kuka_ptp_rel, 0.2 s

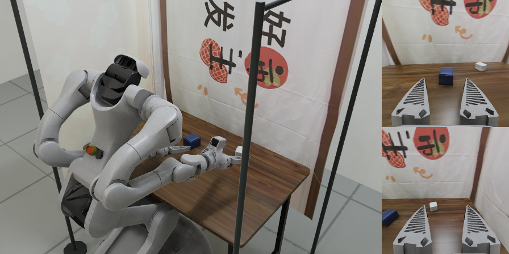R joints -127 5 9 -163 6 -16 6, 341 -268 173, 93 -1 -36, -2 -100 0, 119. L joints 110 2 21 -128 14 -4 11, 356 71 55, 95 -11 -28, -12 -99 1, 119. Camera -836 -997 1244, 63 53 -56, 64 -77 0

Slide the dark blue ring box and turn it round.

L: PTP_REL {A1 -0.07, A2 -0.05, A3 -0.05, A4 -0.08, A5 -0.03, A6 0.16, A7 -0.05}
